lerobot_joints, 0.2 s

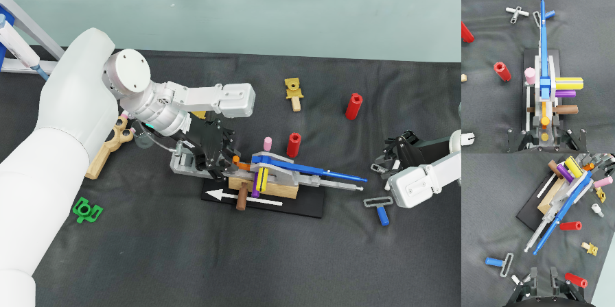R joints 77 43 -87 -64 11 -25 59, 546 -172 138, 17 55 -82, 73 49 47, 18. L joints -82 15 124 -28 -70 -10 -72, 557 78 98, -6 -63 -77, -100 9 1, 17. Camera 141 45 955, 45 4 -89, 8 -100 0
{"right_j1.pos": 76.7, "right_j2.pos": 42.6, "right_j3.pos": -86.9, "right_j4.pos": -63.9, "right_j5.pos": 10.7, "right_j6.pos": -25.4, "right_j7.pos": 59.0, "right_grip.pos": 26, "left_j1.pos": -82.1, "left_j2.pos": 15.0, "left_j3.pos": 123.5, "left_j4.pos": -27.9, "left_j5.pos": -70.0, "left_j6.pos": -9.7, "left_j7.pos": -71.8, "left_grip.pos": 25}

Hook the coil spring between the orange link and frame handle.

{"right_j1.pos": 79.0, "right_j2.pos": 40.3, "right_j3.pos": -89.3, "right_j4.pos": -64.2, "right_j5.pos": 4.1, "right_j6.pos": -24.8, "right_j7.pos": 59.7, "right_grip.pos": 25, "left_j1.pos": -82.1, "left_j2.pos": 15.0, "left_j3.pos": 123.5, "left_j4.pos": -27.9, "left_j5.pos": -70.0, "left_j6.pos": -9.7, "left_j7.pos": -71.8, "left_grip.pos": 25}
